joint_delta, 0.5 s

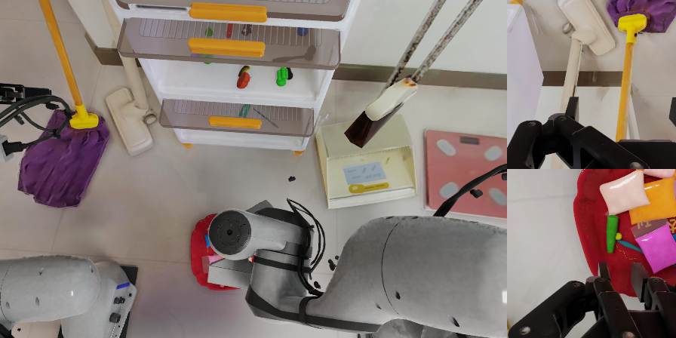R joints 69 -4 2 -153 -13 147 88, 146 -5 99, 11 -7 -99, 11 99 -6, 29. L joints 7 -64 4 -160 -1 127 9, 349 440 404, 50 2 -86, 0 100 2, 89. Camera 30 -22 969, 33 2 -94, 7 -100 0

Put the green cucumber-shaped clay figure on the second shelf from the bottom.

R500510500506513506494501 L500500500500500500500501
